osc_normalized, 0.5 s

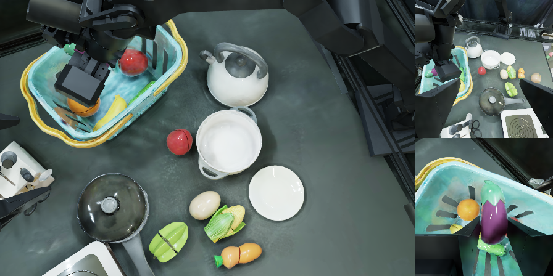R 257 37 134, 34 33 -88, 73 -69 2, 30. L 56 124 309, 12 -76 -63, -99 -16 1, 86. Camera -115 -21 707, 29 -11 -95, -36 -93 0

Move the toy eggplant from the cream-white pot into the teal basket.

[-0.020, -0.022, -0.455, -0.191, 0.089, -0.029, 0.44, 0.000, 0.000, 0.000, 0.000, 0.000, 0.000, -1.00]
